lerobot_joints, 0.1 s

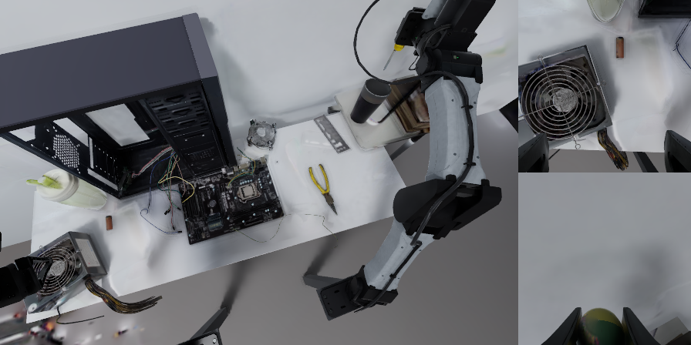R joints -28 123 132 -24 0 0, 556 -544 378, 85 -45 -27, -47 -88 -1, 26. L joints 40 90 95 -73 17 36, 299 434 251, 46 -1 -89, 0 -100 1, 74. Camera 149 -10 771, 35 -12 -93, -33 -95 0
{"right_j1.pos": -27.9, "right_j2.pos": 123.0, "right_j3.pos": 131.5, "right_j4.pos": -24.2, "right_j5.pos": 0.1, "right_j6.pos": 0.2, "right_grip.pos": 27, "left_j1.pos": 39.6, "left_j2.pos": 90.4, "left_j3.pos": 95.2, "left_j4.pos": -73.1, "left_j5.pos": 17.3, "left_j6.pos": 36.1, "left_grip.pos": 75}

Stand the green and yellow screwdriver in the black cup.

{"right_j1.pos": -28.1, "right_j2.pos": 119.8, "right_j3.pos": 120.4, "right_j4.pos": -16.5, "right_j5.pos": -0.7, "right_j6.pos": 0.3, "right_grip.pos": 15, "left_j1.pos": 39.6, "left_j2.pos": 90.4, "left_j3.pos": 95.2, "left_j4.pos": -73.1, "left_j5.pos": 17.3, "left_j6.pos": 36.1, "left_grip.pos": 76}
